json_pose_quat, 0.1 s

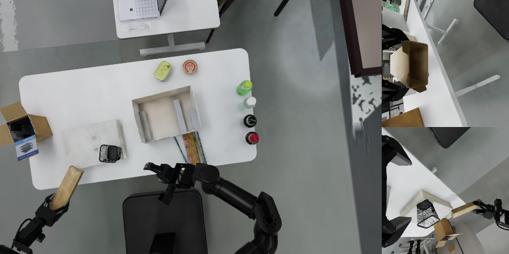R 355 -53 182, 8 79 -61, 62 44 65, 99. L 276 381 120, 57 -36 -74, 53 85 -1, 66. Camera 470 -233 1366, 6 -2 -100, -11 -99 1
{"right": {"position": [0.355, -0.053, 0.182], "rotation": [0.114, -0.314, -0.841, -0.426], "gripper": 0.099}, "left": {"position": [0.276, 0.381, 0.120], "rotation": [0.345, 0.257, 0.897, -0.103], "gripper": 0.066}}

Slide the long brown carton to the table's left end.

{"right": {"position": [0.359, -0.047, 0.185], "rotation": [0.094, -0.272, -0.854, -0.434], "gripper": 0.104}, "left": {"position": [0.286, 0.408, 0.114], "rotation": [0.349, 0.210, 0.909, -0.084], "gripper": 0.035}}
